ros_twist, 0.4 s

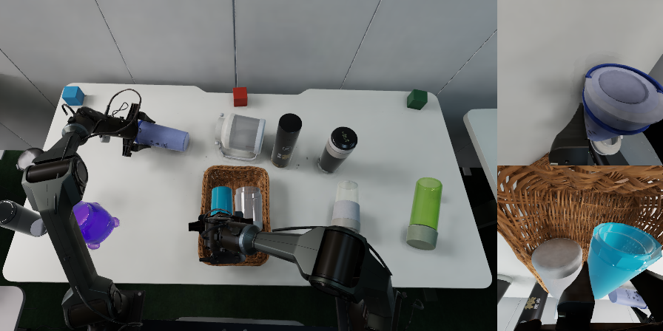R 222 59 76, 36 4 -93, -7 100 1, 63. L 519 317 47, 34 -47 -81, 86 -19 47, 75. Camera 5 1 923, 42 -2 -91, 1 -100 2

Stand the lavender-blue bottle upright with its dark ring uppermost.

right_twist: {linear: {x: 0.023, y: -0.026, z: 0.104}, angular: {x: 0.55, y: -0.11, z: -0.22}}
right_gripper: {position: 0.022}
left_twist: {linear: {x: -0.031, y: 0.016, z: 0.070}, angular: {x: 0.28, y: -0.25, z: -0.03}}
left_gripper: {position: 0.034}
